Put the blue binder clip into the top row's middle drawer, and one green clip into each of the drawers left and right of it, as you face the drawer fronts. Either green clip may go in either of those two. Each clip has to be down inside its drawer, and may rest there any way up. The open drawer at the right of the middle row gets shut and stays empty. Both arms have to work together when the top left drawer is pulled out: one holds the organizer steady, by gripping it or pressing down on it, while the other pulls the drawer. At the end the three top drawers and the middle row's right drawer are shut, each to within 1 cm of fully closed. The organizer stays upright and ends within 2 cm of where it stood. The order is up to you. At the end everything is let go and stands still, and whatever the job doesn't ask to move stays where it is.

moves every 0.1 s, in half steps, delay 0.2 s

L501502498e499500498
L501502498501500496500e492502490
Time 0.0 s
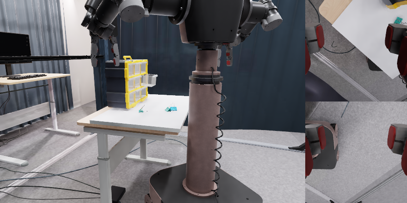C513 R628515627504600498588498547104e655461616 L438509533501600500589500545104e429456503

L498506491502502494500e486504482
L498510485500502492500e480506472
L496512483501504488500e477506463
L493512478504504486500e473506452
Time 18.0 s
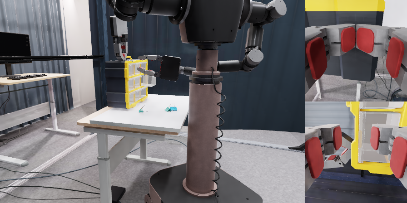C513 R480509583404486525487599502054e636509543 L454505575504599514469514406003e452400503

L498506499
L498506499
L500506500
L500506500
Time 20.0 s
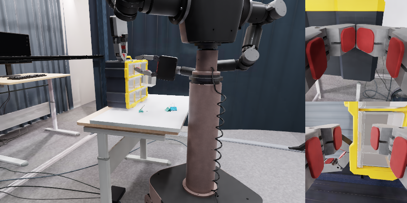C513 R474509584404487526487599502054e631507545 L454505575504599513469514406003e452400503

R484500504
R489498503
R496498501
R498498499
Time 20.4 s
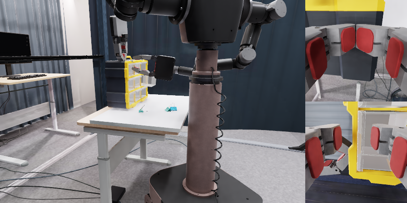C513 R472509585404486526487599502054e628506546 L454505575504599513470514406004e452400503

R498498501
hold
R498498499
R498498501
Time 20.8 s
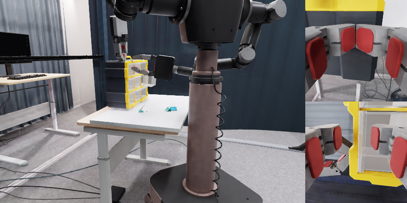C513 R471508585404486526486599502054e627506547 L454505575504599513470514406004e452400503

R498498501
hold
R498500501499502502500
R498498501e497500512
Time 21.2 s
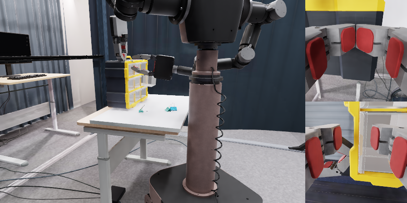C513 R471508585404486526486599502054e627505547 L454505575503599514470514406004e452400503

hold
hold
hold
R498496499
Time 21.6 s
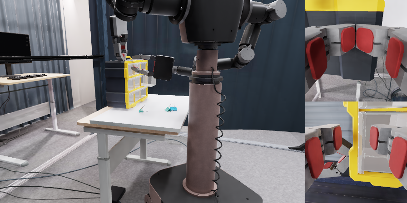C513 R470508585405486527486599501053e626505548 L454505575503599514469514406004e452400503

R498490499
R500488500
R499488502
R499490502 L500504500
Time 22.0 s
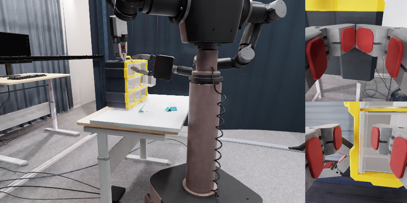C513 R470507585405486527486599501054e626505547 L453505575503599514469514406004e452400503

R500490500 L501504498
R500488500
R500500500 L500500500
R500500500
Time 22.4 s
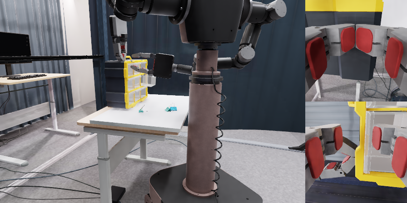C513 R470506585405487527486599501054e626505545 L453505575503599513469513406004e452400503

hold
L500500500500500500505
L500500500500500500505
hold
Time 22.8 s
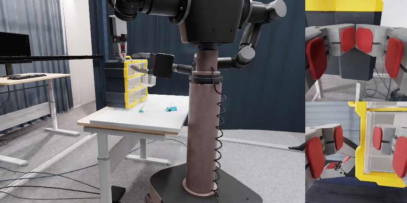C513 R470505585405486527486599501054e626505545 L453505575503599513469513406004e452400503

R500496500
R500496500
R500496500
R500494500
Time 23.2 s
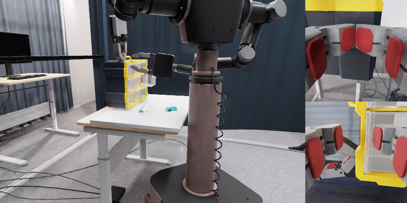C513 R470505585405486527486599501054e626505545 L453505575503599513469513406004e452400503

R500494500
R500494500
R500496500 L500502500
hold
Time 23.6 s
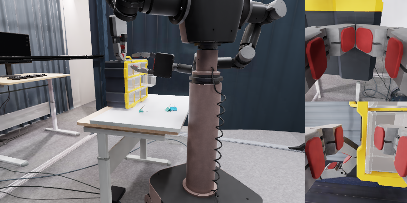C513 R470505585405487527486599501054e626505544 L453505575503599513469513406004e452400503

L500502500
hold
L500502500
L500502500
L500504500
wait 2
L500504500
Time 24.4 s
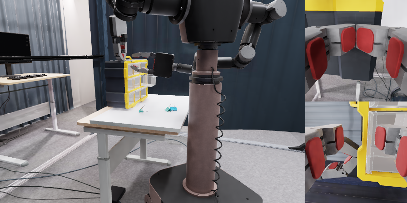C513 R470505585405487527486599501054e627505544 L453505575503599513469514406004e452400503

L498504499
L501504498
L500504500
L498504499
L501504498
L500504500
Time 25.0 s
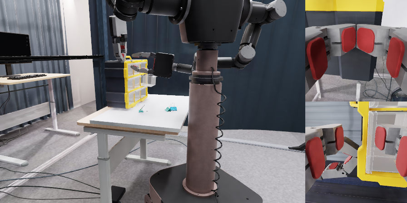C513 R470505585405487527486599501054e627505544 L453505575504599514469514406003e451400503

L500504500
L500504500
L500504500
L499504498
L499504498
hold
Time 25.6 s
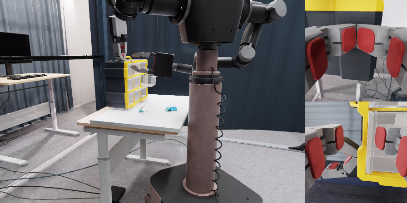C513 R470505585405487527486599501054e627505544 L453505575503599514469514406003e451400503

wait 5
R511500497501498498500
R522500493
R527500492500498500500
R527502492 L500504500
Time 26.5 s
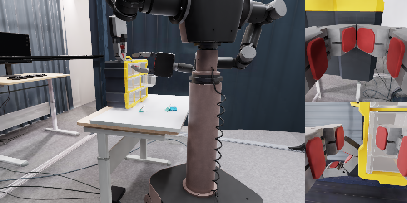C513 R473504584404487526487599501054e629506542 L453505575504599514469514406003e451400503

R527502492 L500504500
R527502492500498500500 L500504500
R527502492
R524502494500498500500 L501504498
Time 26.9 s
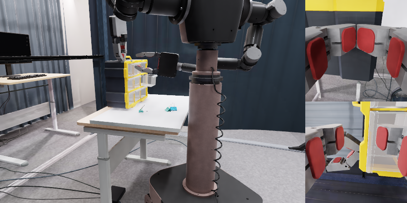C513 R478504583404487524487599502054e635508539 L453505575504599514469514406003e451400503

R524502496 L501504498
R524500494498498499500 L498504499
R527502492 L498504499
R529502493500498500500 L500504500
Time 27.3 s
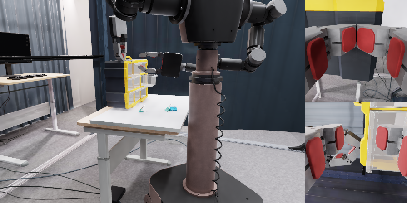C513 R484504581404487523487599501054e640509538 L453505575503599514469514406003e451400503

R527502492 L501504498
R526502494500498500500 L501504498
R524500494
R513512497 L498504499
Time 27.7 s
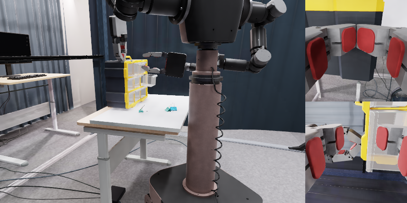C513 R489504580403487522487599501054e645511537 L453505575503599514469514406003e451400503

R502526501
R498530499
R499524498
R501516498 L500500500
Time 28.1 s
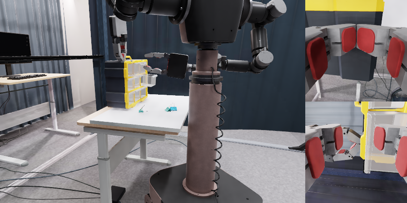C513 R491507580404486522486599501054e648511540 L453505575504599514469514406003e451400503

R501512498 L500496500
R511508497500498500500 L501484498
R523504498 L501476498
R528502497501498498500e527502492 L501474502
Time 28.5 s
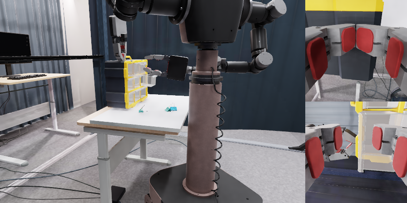C513 R492509579403486521486599501054e650512543 L453505574503599513470513406005e452400503

R522502495 L501478502
R516504510 L509482498
R513504520 L518484494
R509502515 L513490497
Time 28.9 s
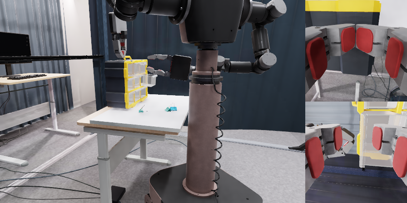C513 R496509580403486520486599501054e654512544 L454500575503599513470514406004e453399503

R506502516 L514498495499500502540
R509502523 L522500493499500502540
R508500527 L527500492499500502540
R508500527 L525502492500500500528
